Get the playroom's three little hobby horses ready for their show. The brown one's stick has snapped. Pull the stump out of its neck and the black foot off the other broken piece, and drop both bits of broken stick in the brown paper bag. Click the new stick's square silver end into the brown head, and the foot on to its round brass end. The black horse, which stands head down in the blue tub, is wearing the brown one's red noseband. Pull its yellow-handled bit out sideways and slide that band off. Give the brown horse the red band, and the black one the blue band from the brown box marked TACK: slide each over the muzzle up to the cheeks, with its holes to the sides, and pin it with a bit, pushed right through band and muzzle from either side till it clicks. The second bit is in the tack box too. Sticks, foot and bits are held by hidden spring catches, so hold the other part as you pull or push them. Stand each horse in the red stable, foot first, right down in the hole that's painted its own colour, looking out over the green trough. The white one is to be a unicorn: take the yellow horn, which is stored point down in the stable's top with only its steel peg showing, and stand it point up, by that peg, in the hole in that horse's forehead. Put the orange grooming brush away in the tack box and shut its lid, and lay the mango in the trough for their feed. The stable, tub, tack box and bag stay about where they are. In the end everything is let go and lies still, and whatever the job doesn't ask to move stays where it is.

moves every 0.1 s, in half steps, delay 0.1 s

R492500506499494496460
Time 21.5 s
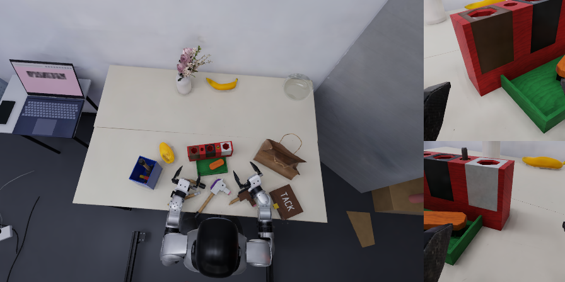C569 R537762322452509587587497549086e558755237 L478765319533515593593510466086e458757230

R484500509499488491460 L498500501
R456498522498470477466 L496498501
R436498531496454464485 L494498502
R417486528494438450495 L492496503
R409478517492430444500 L490494503500502500500
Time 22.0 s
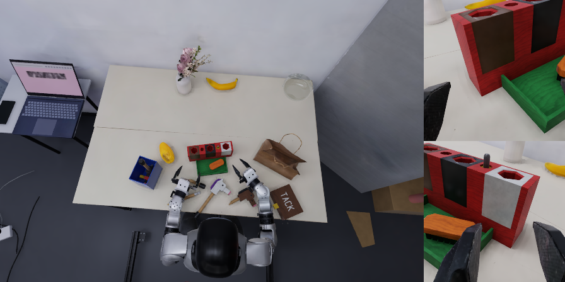C569 R527758328434519572570481569039e561751249 L478764319533515593593510466086e458757230

R407460491490428443500 L488492504
R411448473490430443500 L488490504
R423436445492434444500 L488488504501502502500
R429428430493436446500 L488486504
R441438412493436446500 L486486505501504502500
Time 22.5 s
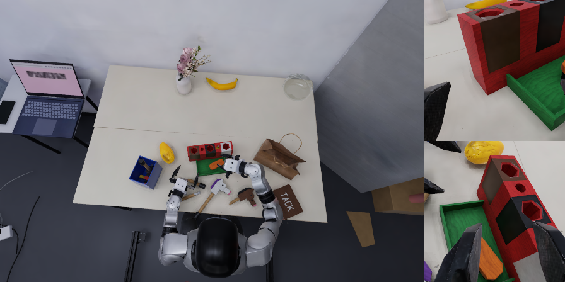C569 R506743322420553529510465593039e563735270 L476764320534516593593511464086e457757231

R447448400491436447500 L486486505
R459482389491434447500 L486486505
R466506381491434447500 L486486505
R474546386492436449500 L486486505503502500500
R484570396496438451500e469464518 L486486505
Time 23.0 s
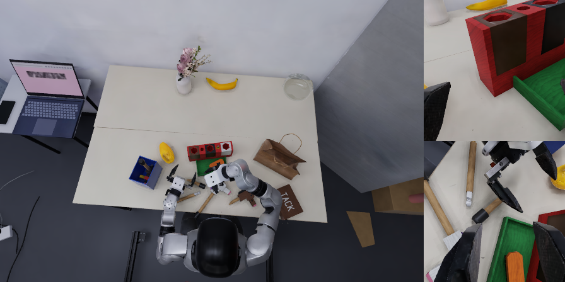C569 R496740297444582488450477583039e557720281 L473762320535516592592511463086e455756232

R494596410498444457500e472480513 L486488505
R498606420498448460500 L488490504500502500500
R499600437498460470500 L488492504
R500582456500468476500 L490492503
R501554482504482485500e479494505 L492492503
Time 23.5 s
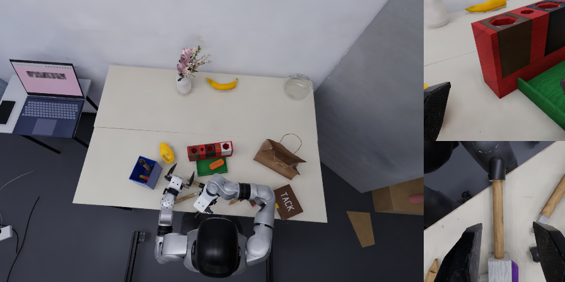C569 R495761279478593470418499557039e550719284 L471761321537516592592511461086e453756232

R498532494503490490500e485484506 L494492502
R500512503 L495492504
R496502505 L497492502
R494494509 L497492502
R493492510 L497494502
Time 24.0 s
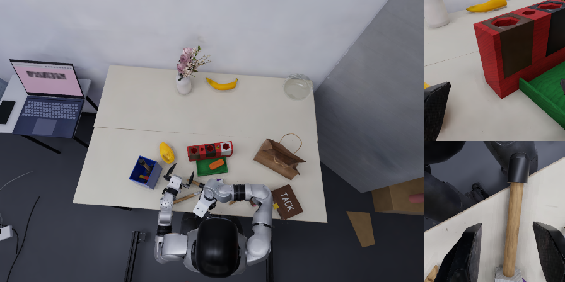C569 R496766277485594469415503553039e547718284 L471760321537516591592511461086e453756233

R491490511504504505500 L498496501
R491490511504504505500
R493492510
R496494508
R499496506
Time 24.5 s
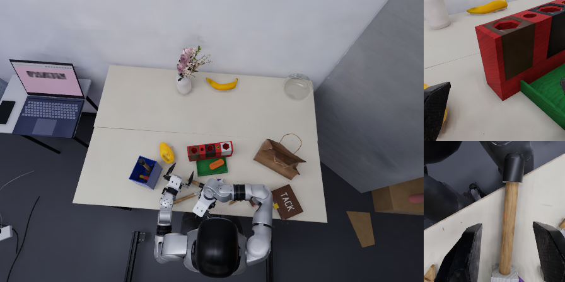C569 R495766278483594471416501553039e547718284 L471760321537516592592511461086e453756233

hold
hold
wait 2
R500522503499506498500
R497542507499512498500
R496564501499512498500
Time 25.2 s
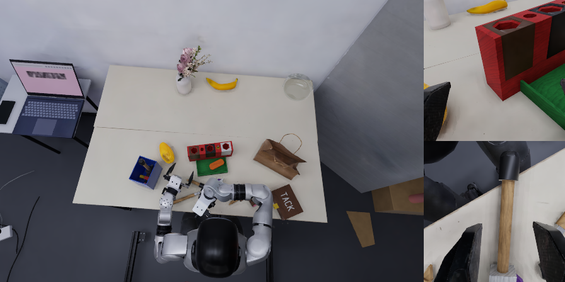C569 R494768278481594470418501557039e547719284 L471760321537516592592511461086e453756233

R491572494500510497500
R490562490
R494550492
R497534492
R500524493
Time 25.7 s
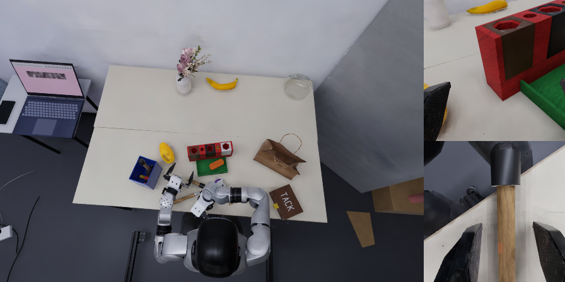C569 R493779277481594472421502561039e545725282 L471760321537516592592511461086e453756233

R498514494
R499508496
R501506494
R501506494
R500504493
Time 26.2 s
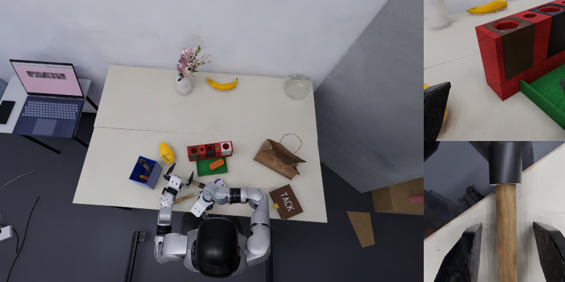C569 R493781278481594472421502562039e545727282 L471760321537516592592511461086e453756233

R500504493
R499504496
R499502496
hold
hold
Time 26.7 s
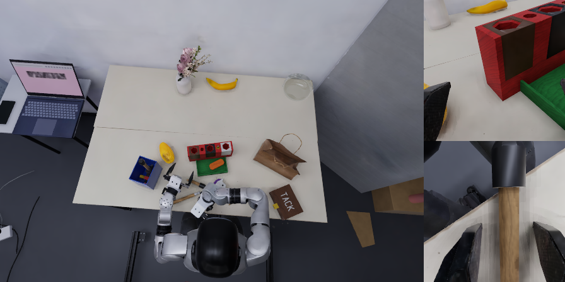C569 R493781277481594472420502560039e545727282 L471760321537516592592511461086e453756233

R500500500500500500461
R500500500500500500461
R500500500500500500476
R500500500500500500487
R500500500500500500487
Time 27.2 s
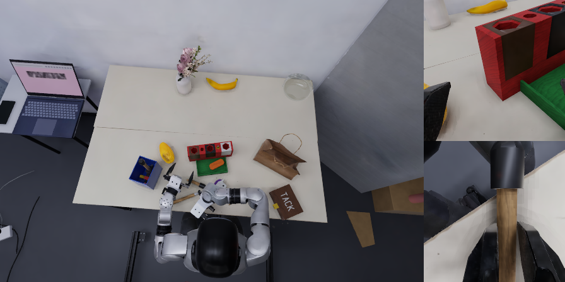C569 R493781277481594472420502560014e546726282 L471760321537516592592511461086e453756233

R500500500500500500487
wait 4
R500492500
R500482500
R508456511505506506490
R516432525511516515490
R535414544519532533490
R543406555527542547490
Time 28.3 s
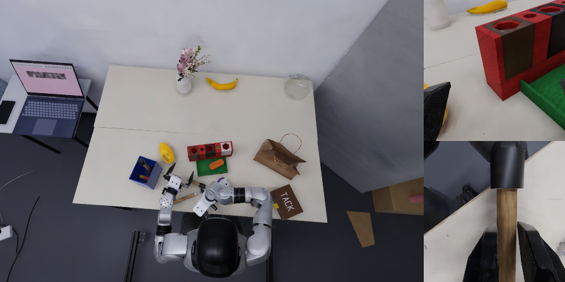C569 R496772281472594479426493567014e555724279 L471760321537516592592511461086e453756233

R559400564535552559490
R562394559540554562490
R570392555544556564490
R569388554548554566490
R569394564549554568490
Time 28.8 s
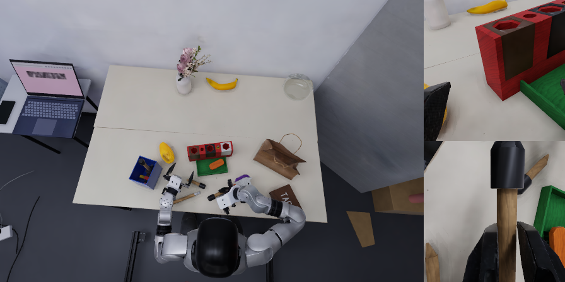C569 R515755293437574524475451584014e580720260 L471760321537516592592511461086e453756233

R564394575551554567490
R550408575548546559490
R545422571541542549490
R529446550529528533490
R523466535518520521490
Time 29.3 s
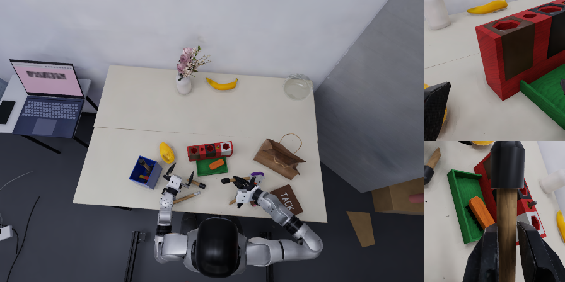C569 R526741306430534563526430566014e587716242 L471760321537516592592511461086e453756233

R513482518510510510490
R509492509504504505490
R505496504
R504496502
R504498502
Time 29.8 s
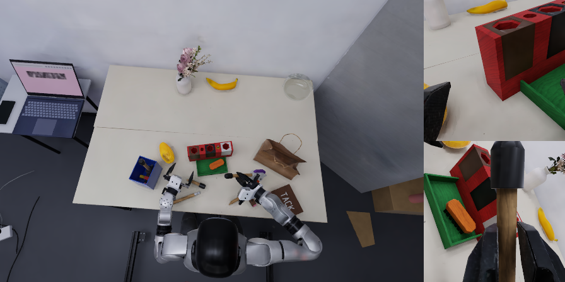C569 R528739308431528567531429563014e587717241 L471760321537516592592511461086e453756233

R504498502
R503498500
hold
Re499508498
Re499508498
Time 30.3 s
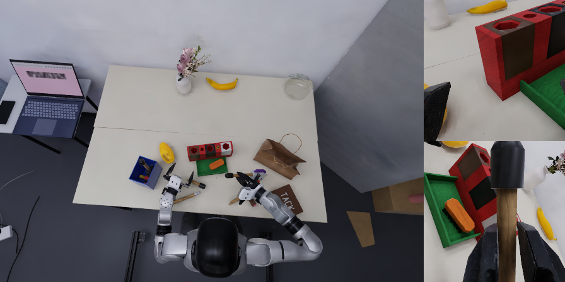C569 R528738308431528567532429562014e587717241 L471760321537516592592511461086e453756233

hold
hold
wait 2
L494492499504500502500
L489484498507498503500
L475452496515494507500
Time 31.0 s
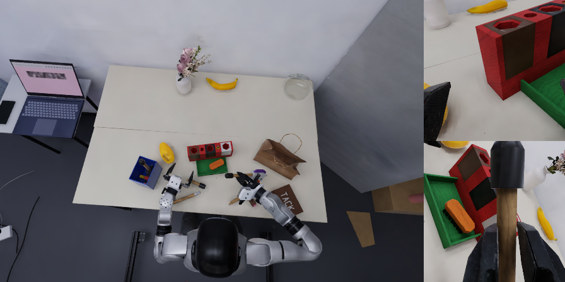C569 R528738308431528567532429563014e587717240 L470759321536516592592512462086e452755232

L462426495520492508500
L456416495521490509500
L456420495521492509500
L469444495515494507500
L478464496510496503500
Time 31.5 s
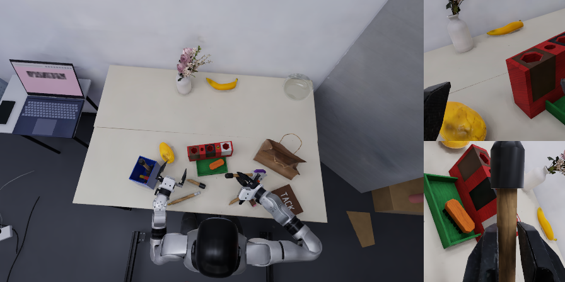C569 R528738308431528567532429562014e587718240 L462744320531504595592523469086e449754231

L489484498
L493492500
hold
hold
hold
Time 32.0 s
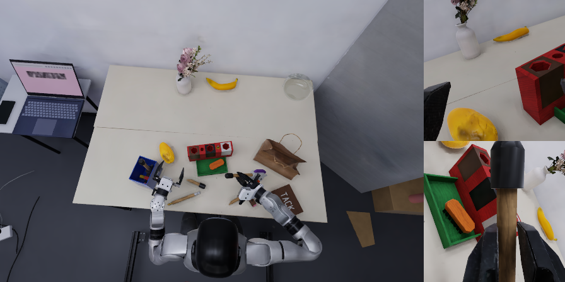C569 R528738308431528567532429562014e587718240 L461742320530503595592524470086e448753231

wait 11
R499496498499502508490 L501498502502502499466
R498492497498502514490 L504494502502502496466
R493476490491504541490 L511486502504506492479
R489462485486506562490 L520482498506510488500
R492454489480510584490 L536478489511518485500
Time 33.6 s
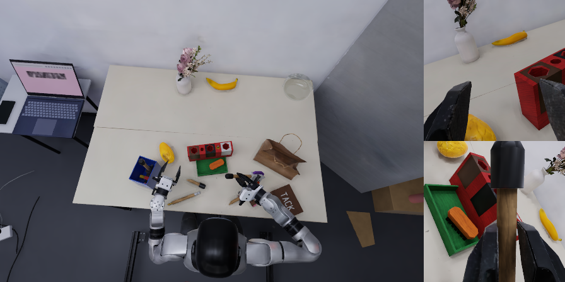C569 R527737306429519567546440565014e586721238 L463740320533500594592521468052e449754231

R495448494477510594490 L546474479513522483500
R501452509473508599490 L559478462515528487500
R507460520471508600490 L564486449516532491500
R508472531467504598490 L571490438522538494500
R508478539465502597490 L572492435525540497500
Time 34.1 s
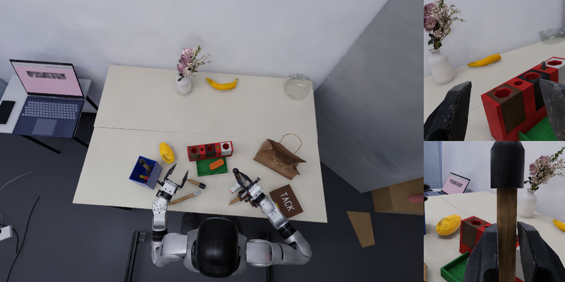C569 R527728308435481574575499566014e582734236 L474736312551486585585518451052e452754229

R503478542465498597490 L569500438526542496500
R501480542465496597490 L565504440527544493500
R493476535463494596490 L558504448527542490500
R488472531462492594490 L551504455526540488500
R482472523467490584490 L538502467521534488500
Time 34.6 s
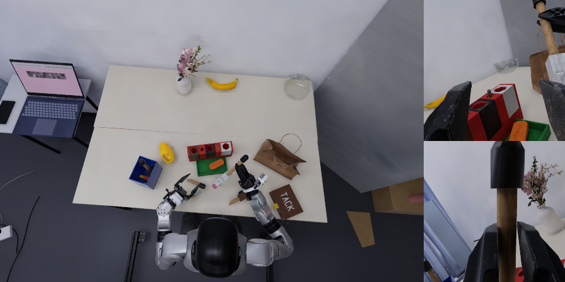C569 R527723318458461582551565557014e571747241 L487735301573468560568527432052e455755228

R478472514473488572490e440538516 L530504476516526488500
R481480504481490549490e454526509 L518504484510518490500
R482484499490492530490 L513504491507512493500
R486490495497494512490 L506502495501506494500
R488492494500496507490 L505502496
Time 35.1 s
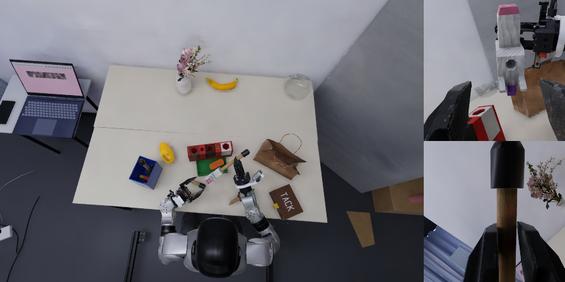C569 R525720320469460586522585547014e562753243 L491736298578459547560530426052e457757231

R488492494 L505500496
R488492494 L503500498
R488492494501494502490 L503500498
R487492492501494502490
R489494495
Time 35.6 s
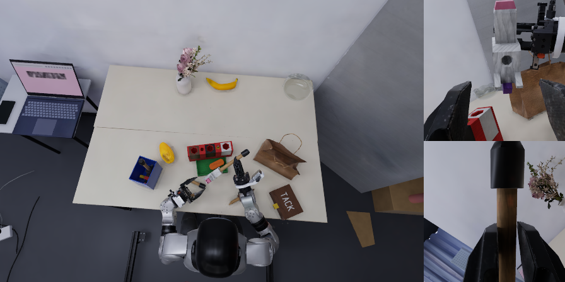C569 R525719320469459586521585548014e562753243 L491736297578459547560529425052e457757232

R493498497
hold
hold
hold
L515496507
L529490513499502496500
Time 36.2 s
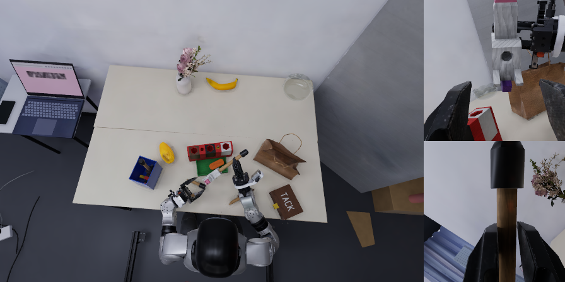C569 R524718320468459586520585548014e562753244 L492735298577458547560528425052e458757232

L544484520
L549482524499502498500
L541484519
L533486515
L523492511
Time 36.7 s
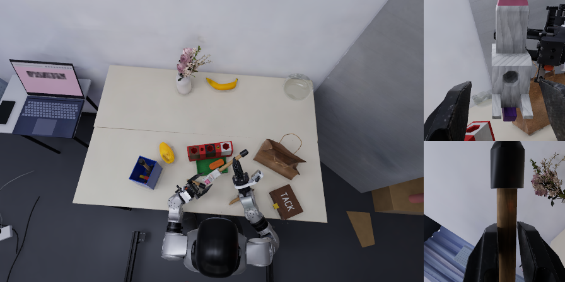C569 R524718320468459586520585548014e562753244 L499732302576456547561525425052e461759235

L517494507
L512498503
L508498501
L506498501
L504498499
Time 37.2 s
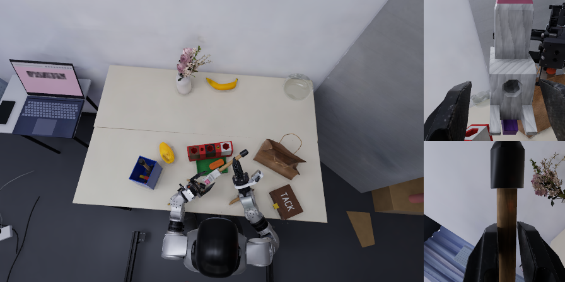C569 R524718320468459586520585548014e562753244 L501731303576456547561525425052e462759237

L504498499
L504498499
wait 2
L500498500500500500460
L500500500500500500460
L500500500500500500461
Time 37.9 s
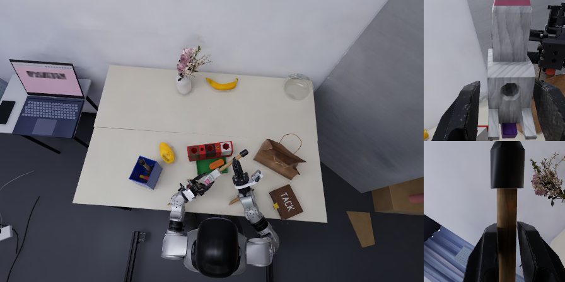C569 R524718320468459586520585548014e562753244 L502731303577456547561526425026e462759237

L500500500500500500474
L500500500500500500474
L500500500500500500474
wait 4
R500500500501500502522
R500500500501500502522
R500502500500500500517
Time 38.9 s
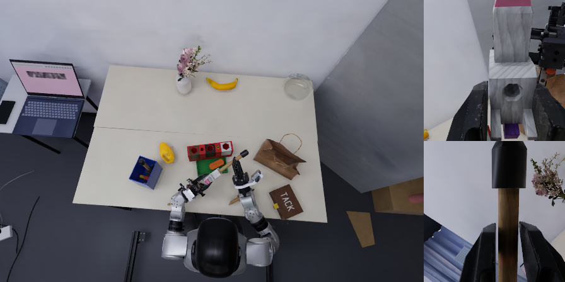C569 R524718319468458585519585549032e562753244 L502731303577457547560526425026e462759237

R501504502
R501504502
R501504502
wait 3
R505504494
R509506486
R526516464500502490500
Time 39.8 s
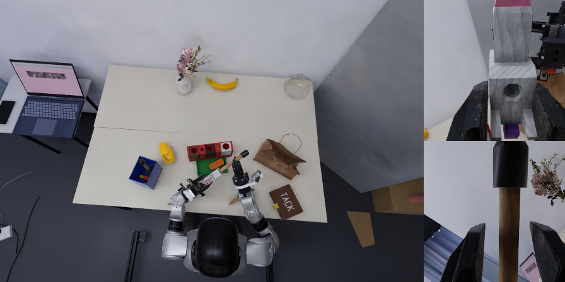C569 R525720319468460586520586547034e564752240 L502731303577457547560526425026e462759237

R538520447503504480500
R550532439504508455500 L486496495
R550532439506510434500 L473492490499498498490
R553536440507512414500 L445484478496492495490
R554536438506514406500 L424476471494490492490
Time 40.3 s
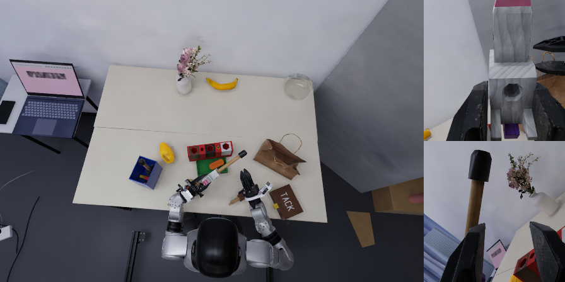C569 R536731307462477589553574542034e574742225 L498730301576456549562524426026e460757233

R559536435507516401500 L406462462493484490490
R563532434509516400500 L401450458493482487490
R567530432509514397500 L424436466490476483490
R568530431509512397500 L448426476489472481490
R571536431508512395500 L492434503485466479490
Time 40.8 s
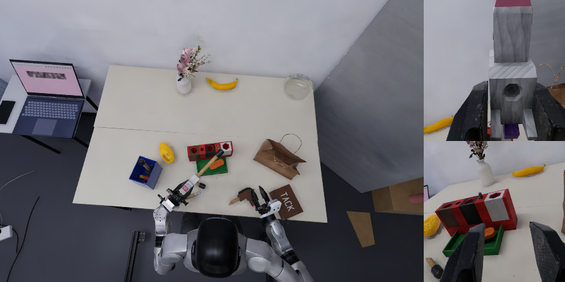C569 R551742291466508594593517532034e578722208 L480720294561453564576511435026e455754223

R572542433507514394500 L523446528482464479490
R571552434504514393500 L532484558480464480490
R568562433501514393500 L525516576480468482490
R565572436498514395500e439520453 L494550584479470485490e529522546
R563580437495516395500 L471572586480474490490e517514540
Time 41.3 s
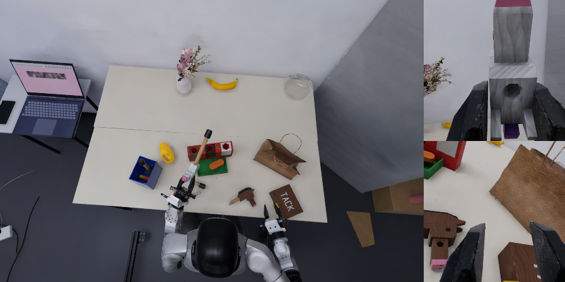C569 R566753276491522597582446520034e569717196 L482714306533452581589488456026e461757226

R553578447492514407500 L456572569484480492490
R545574453491512420500 L454558553491484494490
R529554464491508447500 L466540532493490497490
R519538471493506466500 L477524519494494499490
R509520481493502483500 L489512508
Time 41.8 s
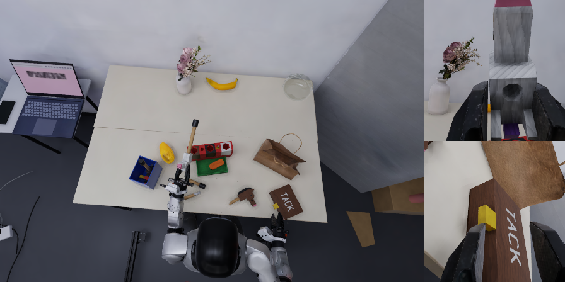C569 R574765269511522597545412515034e560724192 L474725316521457588593481468026e463758232

R507512485494502492500 L495506504
R505508489494502499500
R505508489
R505508489
R505508489
R503506490
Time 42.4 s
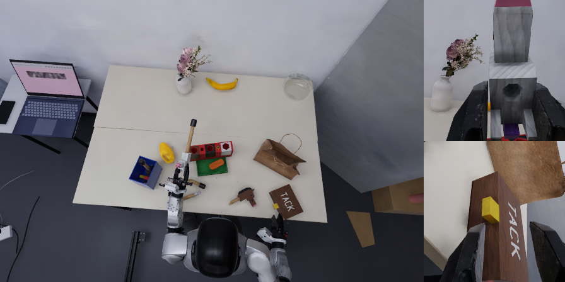C569 R574766268512524596542411517034e560724192 L474726317521458588593480468026e463758232

R501504494
hold
hold
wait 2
R507504510500500500524
R514508522500500500524
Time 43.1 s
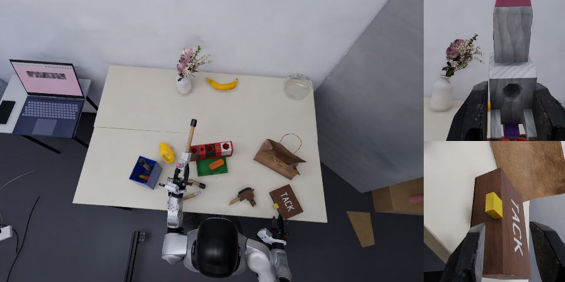C569 R575767268512525596543411517044e560725192 L474726317521458588593481468026e463758232

R521512532500500500513
R523514535
R519514540501502502500
R515514541
R510510537
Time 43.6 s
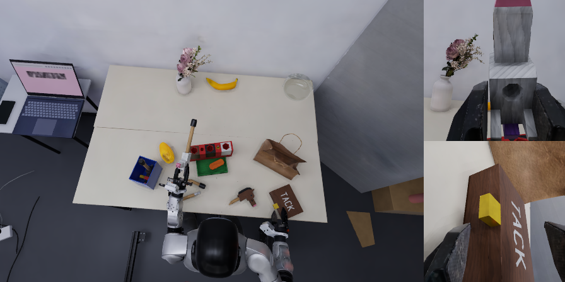C569 R579769276512523596543411516057e563729196 L474726317521458588593481468026e463758232

R507510530
R503486518
R500464507
R505434506
R508420511
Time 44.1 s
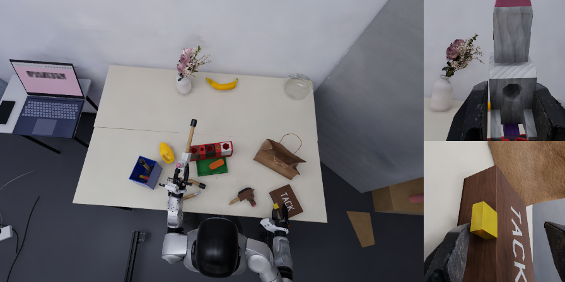C569 R579767279513526596544412518057e565729197 L474726317521458588593481468026e463758232

R519410516
R526410518
R538414522
R548420525
R557430528
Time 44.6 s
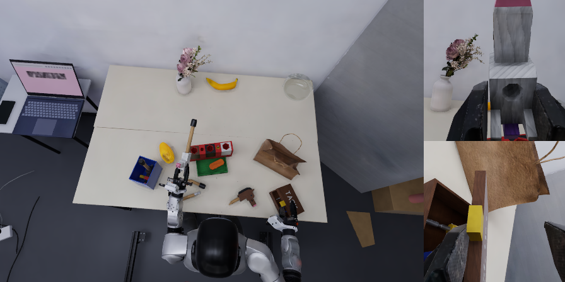C569 R585751282512526596544412518057e568722197 L474726317521458588593481468026e463758232

R564436527
R569448527
R572454527
R572466527
R570474525
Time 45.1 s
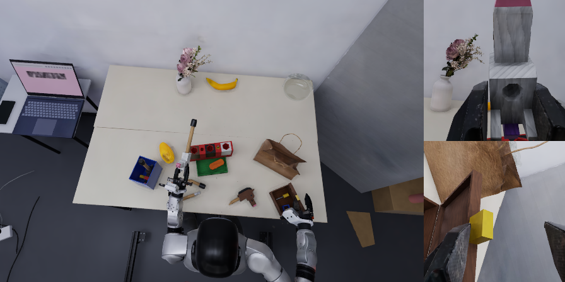C569 R598743287512526596544412518057e575719202 L474726317521458588593481468026e463758232

R562482521
R555486517
R534490510
R518490504
R507488503
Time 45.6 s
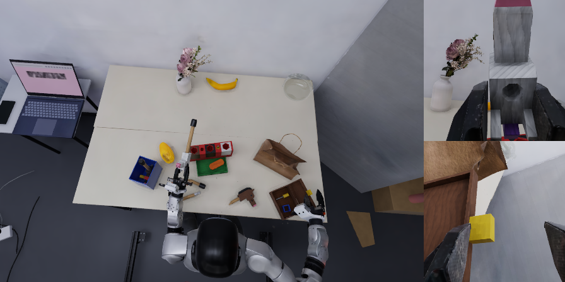C569 R607743290513526596544412518057e579720207 L474726317521458588593481468026e463758232

R504484505
R505484506
R505484506
R504486505
R502490503
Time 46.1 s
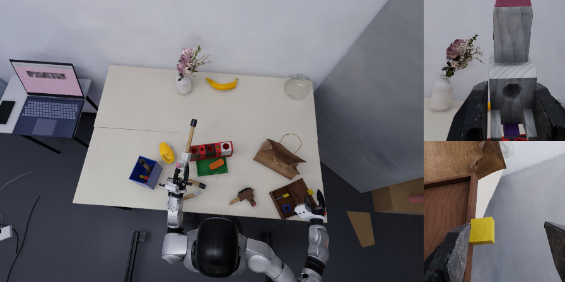C569 R608742290513525596544412517057e579720208 L474726317521458588593481468026e463758232

R501494502
R501496502
hold
hold
hold
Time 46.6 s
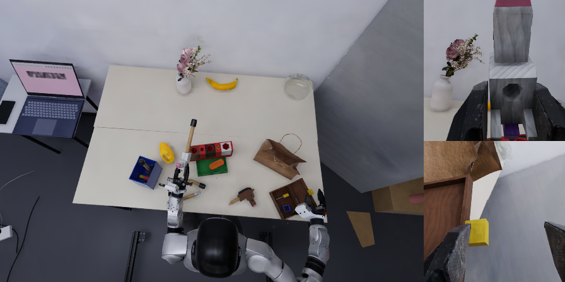C569 R608741290513524596543411516057e579720208 L474726317521458588593481468026e463758232

hold
R500494500500500500483
R497488500500500500483
R493468497498500501490
R490452497
R482458496488506511500
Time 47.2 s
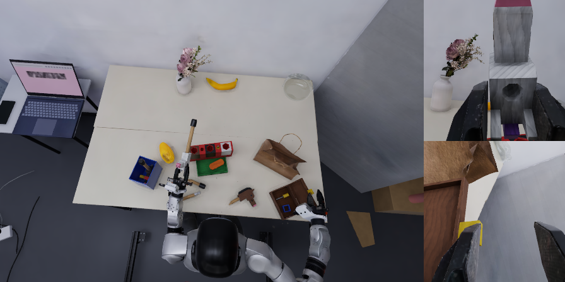C569 R607737290513525596544412517041e579717207 L474726317521458588593481468026e463758232

R475474493480512520500
R467512482461524538500
R464542471448532550500
R464568454436536561500
R470578442433540564500
